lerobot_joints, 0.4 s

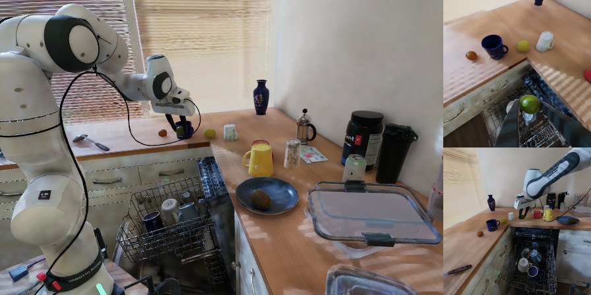R joints -36 -1 52 -123 -4 143 54, 604 161 151, 32 7 -94, 16 -99 -2, 42. Camera -174 -577 517, 76 50 -40, 53 -84 -4
{"j1.pos": -36.5, "j2.pos": -1.1, "j3.pos": 51.7, "j4.pos": -123.4, "j5.pos": -3.5, "j6.pos": 143.2, "j7.pos": 53.6, "grip.pos": 53}

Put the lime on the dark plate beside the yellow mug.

{"j1.pos": -38.0, "j2.pos": -6.3, "j3.pos": 47.7, "j4.pos": -128.3, "j5.pos": 2.4, "j6.pos": 143.5, "j7.pos": 48.4, "grip.pos": 45}
